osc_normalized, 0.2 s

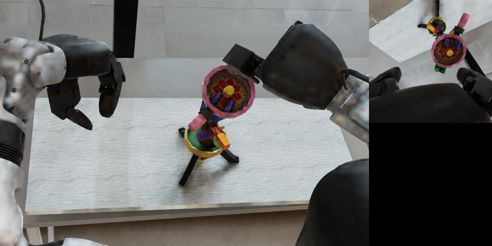R 273 -7 338, 48 -2 -88, 37 91 18, 88, tips -28 45 125, -27 147 117, -53 60 56. L 274 218 266, -26 -17 -95, 73 -68 -7, 22, tips 2 67 127, 1 96 130, 42 40 58. Camera -135 202 780, 61 -16 -78, -8 -99 14

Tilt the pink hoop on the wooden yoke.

[-0.025, -0.127, -0.002, 0.015, 0.012, 0.004, -0.99, 0.000, 0.000, 0.000, 0.000, 0.000, 0.000, 0.000, 0.000, 0.000, 0.000, 0.000, 0.000, 0.000, 0.000, 0.000, 0.42, 0.000, 0.000, 0.000, 0.000, 0.000, 0.000, 0.000, 0.000, 0.000]
